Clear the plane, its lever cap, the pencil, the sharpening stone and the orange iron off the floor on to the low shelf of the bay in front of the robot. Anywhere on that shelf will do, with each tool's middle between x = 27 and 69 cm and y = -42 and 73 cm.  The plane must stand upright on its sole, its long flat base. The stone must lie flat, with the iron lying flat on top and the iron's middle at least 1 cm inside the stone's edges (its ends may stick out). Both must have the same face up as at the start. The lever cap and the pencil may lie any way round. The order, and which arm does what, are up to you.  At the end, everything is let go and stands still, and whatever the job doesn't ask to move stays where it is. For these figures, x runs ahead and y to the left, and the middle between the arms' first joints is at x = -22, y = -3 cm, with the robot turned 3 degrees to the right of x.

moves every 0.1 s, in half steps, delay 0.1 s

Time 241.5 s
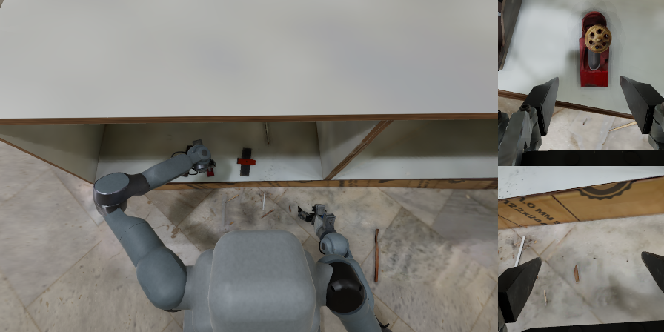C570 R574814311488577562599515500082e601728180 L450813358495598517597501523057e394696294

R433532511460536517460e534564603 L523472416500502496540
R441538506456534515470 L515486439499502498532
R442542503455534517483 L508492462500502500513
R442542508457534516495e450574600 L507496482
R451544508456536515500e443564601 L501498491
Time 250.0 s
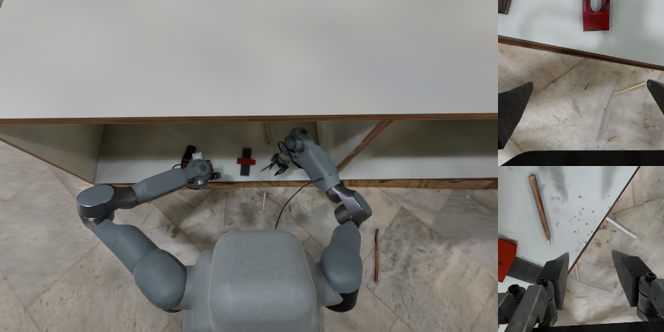C570 R534811353471594482552499414051e599734287 L453808342496598517598500522100e387695285

R495488467503498501540
R495494485500498500530
R498498496500498500516
R500498500500500500505
hold
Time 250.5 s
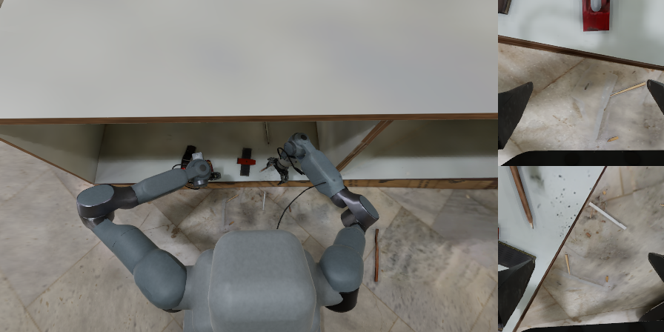C570 R533809347471594482553500415101e604734284 L453808342496598517598500522100e387695285

hold
hold
hold
hold
hold
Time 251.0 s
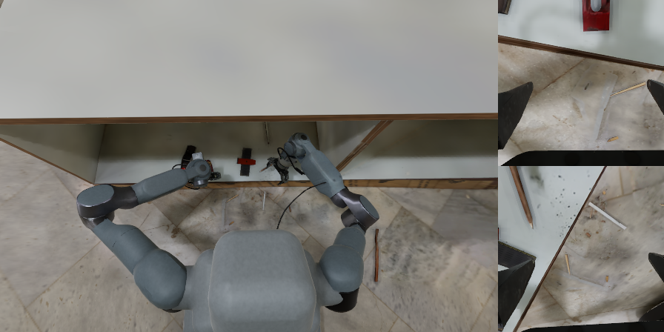C570 R533809347471594482553500415101e604734284 L453808342496598517598500522100e387695285

hold
hold
hold
hold
hold
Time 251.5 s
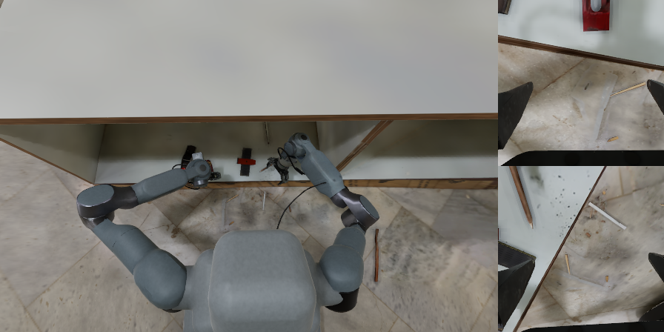C570 R533809347471594482553499415101e604734283 L453808342496598517598500522100e387695285

hold
hold
hold
hold
hold
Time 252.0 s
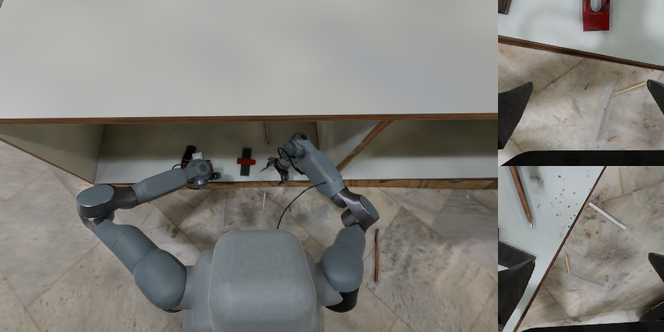C570 R533809347471594482553500415101e604734283 L453808342496598517598500522100e387695285

done
